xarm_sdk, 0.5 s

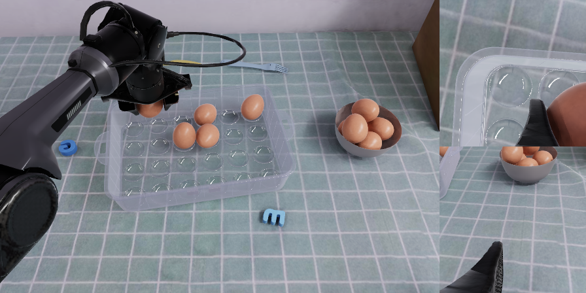R 175 -264 115, 92 13 -37, 13 -99 -4, 100. L 506 182 75, 35 11 -93, 23 -97 -3, 47. Camera 48 48 543, 61 1 -79, 0 -100 -2
right.set_servo_cartesian([174.5, -264.4, 114.6, -174.5, -68.1, 2.1])
right.set_gripper_position(850)
left.set_servo_cartesian([505.8, 181.6, 75.5, -178.0, -21.3, 12.5])
left.set_gripper_position(397)

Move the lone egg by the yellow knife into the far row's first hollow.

left.set_servo_cartesian([502.2, 215.9, 58.6, -161.2, -41.6, 20.3])
left.set_gripper_position(353)
